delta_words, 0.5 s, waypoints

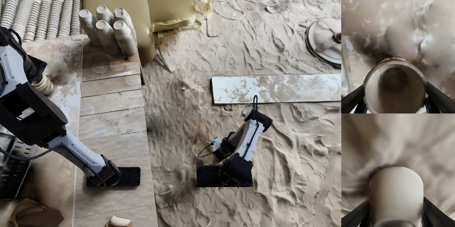R 317 1265 131, 7 99 -10, 86 -1 51, 58. L -516 691 361, -32 94 12, 34 -1 94, 68. Camera 1294, 0 95 30, 100 0 0

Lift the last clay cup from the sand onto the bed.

R right 12 up 26 away 18 tipaway 2 tipright 1 close 3 L right 1 down 1 near 1 tipaway 0 open 26
